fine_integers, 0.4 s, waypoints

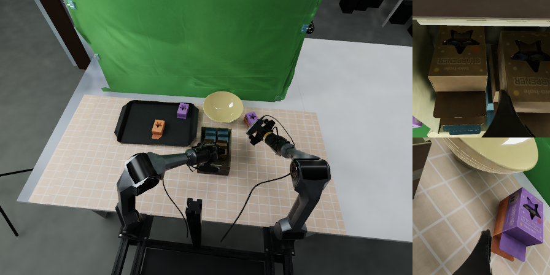R 477 -199 103, 78 32 -53, 60 -61 52, 72. L 328 26 104, 55 4 -83, -1 100 4, 45. Camera -170 11 982, 54 3 -84, 8 -100 2
47670,-19862,10269,22876,13201,14429,7221,32831,2626,10409,53,25550,607,4453

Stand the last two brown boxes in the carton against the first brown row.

49481,-23556,7892,27722,6903,18260,7300,33924,2226,8153,12,25516,475,4050
